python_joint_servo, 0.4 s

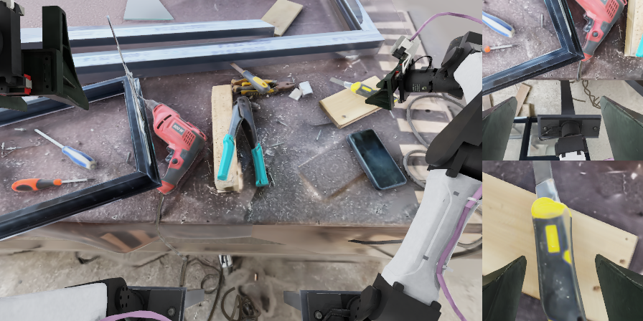R joints -27 155 139 -55 -55 -71, 558 -374 37, 53 65 -54, 79 -61 5, 71. L joints 12 86 111 -88 6 9, 275 275 317, 46 -1 -89, 2 -100 2, 87. Camera 52 1 570, 46 2 -89, 2 -100 -1
right.servo_j([-0.464, 2.707, 2.421, -0.961, -0.960, -1.237])
right.gripper.move(0.071)
left.servo_j([0.208, 1.506, 1.938, -1.535, 0.103, 0.154])
left.gripper.move(0.087)

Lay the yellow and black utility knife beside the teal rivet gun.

right.servo_j([-0.457, 2.704, 2.431, -0.983, -0.931, -1.235])
right.gripper.move(0.070)
